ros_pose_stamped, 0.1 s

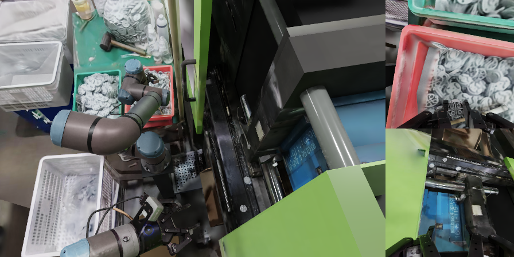R 116 -73 558, 84 22 -50, -26 97 0, 52. L 2 618 79, 6 2 -100, -3 100 2, 28. Camera 103 -173 1318, 8 43 -90, 98 -18 0
right_pose: {position: {x: 0.1162, y: -0.0732, z: 0.5582}, orientation: {x: -0.113, y: 0.859, z: 0.064, w: 0.495}}
right_gripper: {position: 0.0524}
left_pose: {position: {x: 0.0021, y: 0.6184, z: 0.0788}, orientation: {x: -0.013, y: 0.999, z: 0.010, w: 0.031}}
left_gripper: {position: 0.0282}

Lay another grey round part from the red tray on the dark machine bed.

right_gripper: {position: 0.0522}
left_pose: {position: {x: 0.0234, y: 0.5456, z: 0.1485}, orientation: {x: 0.155, y: 0.982, z: 0.065, w: 0.087}}
left_gripper: {position: 0.0001}
